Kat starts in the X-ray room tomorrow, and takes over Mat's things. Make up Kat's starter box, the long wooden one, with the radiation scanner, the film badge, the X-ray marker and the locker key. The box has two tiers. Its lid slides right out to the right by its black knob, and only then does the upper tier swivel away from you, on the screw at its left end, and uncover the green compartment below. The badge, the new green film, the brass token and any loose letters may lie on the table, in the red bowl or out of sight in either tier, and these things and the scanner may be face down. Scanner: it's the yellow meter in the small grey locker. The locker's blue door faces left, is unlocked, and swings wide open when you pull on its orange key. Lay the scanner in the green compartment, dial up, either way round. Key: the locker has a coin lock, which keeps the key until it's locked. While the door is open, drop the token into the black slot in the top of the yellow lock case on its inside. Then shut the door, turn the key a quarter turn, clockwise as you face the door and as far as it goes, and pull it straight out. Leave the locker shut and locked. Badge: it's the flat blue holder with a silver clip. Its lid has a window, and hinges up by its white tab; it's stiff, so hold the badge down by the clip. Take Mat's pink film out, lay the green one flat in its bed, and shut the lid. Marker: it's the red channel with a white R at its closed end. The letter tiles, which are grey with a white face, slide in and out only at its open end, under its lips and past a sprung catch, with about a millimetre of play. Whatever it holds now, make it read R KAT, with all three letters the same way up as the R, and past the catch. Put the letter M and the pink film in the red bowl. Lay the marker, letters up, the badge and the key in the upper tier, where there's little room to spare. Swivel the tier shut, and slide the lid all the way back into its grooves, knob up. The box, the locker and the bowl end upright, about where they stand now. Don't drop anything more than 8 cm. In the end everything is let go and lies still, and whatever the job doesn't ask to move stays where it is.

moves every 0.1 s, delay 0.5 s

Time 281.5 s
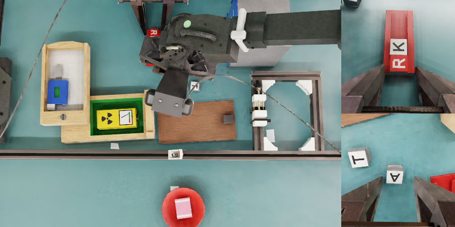C580 R497696308499600501403499526034 L484699331499561421400500502032

R503504497 L500505501
R504505497 L500504501
R504504497 L500504501
R503502497 L500504501
R502501499 L500504501
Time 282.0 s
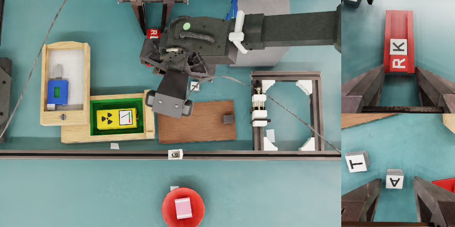C580 R497698308499600501403499526034 L484699331499561421400500502032

L500504501
L499505501
L500505501
L500504501
L499505501
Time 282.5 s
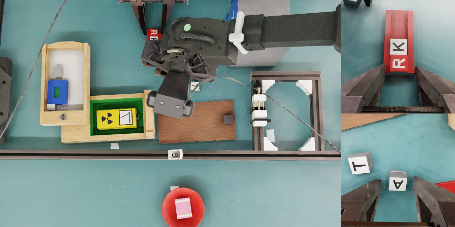C580 R498699307500600500403500526034 L484699331499561421400500502032

L500505501
L499505501
R500500500500499501466 L500504501
R500500499500499501466 L499505501
R500499500500499500480 L499505501
R500499500500499500483 L500504500
R499498499500499501483 L500504501
R499499500500499501483 L499505501
L500504501
L499505501
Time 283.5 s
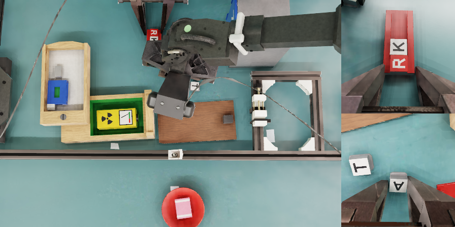C580 R499699307500600500403500526018 L484699331499561421400500502032

L499505501
L500504501
R500498500 L500505501
L499504501
L500504501
L499505501
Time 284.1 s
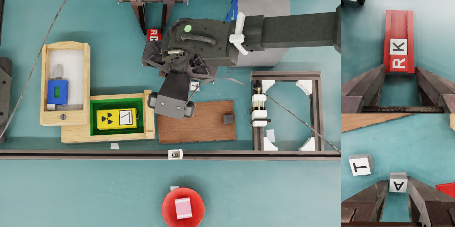C580 R499699307499600500403499525018 L484699331499561421400500502032

R500494500 L499505501
R500491501 L500504501
R494487501500508500490 L500504501
R489486501501516500490 L500504501
R480487502501532501490 L500504501
R476490503500544501490 L499505501
R475496504500551500490 L501504500
R476498504500553499490 L500505501
R477498504500549499490 L500504501
R477499505500544500490 L500504501
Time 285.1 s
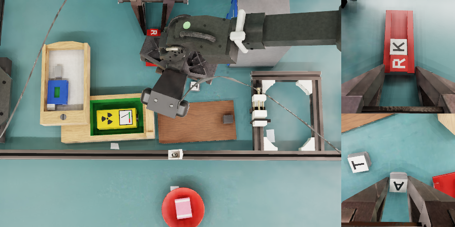C580 R496694307499600501410499544018 L484699331499561421400500502032

R481500503500532500490 L500504501
R485500504500522500490 L500504501
R491501503500511500490 L499505501
R494502502500504500490 L500505501
R496503502 L500505501
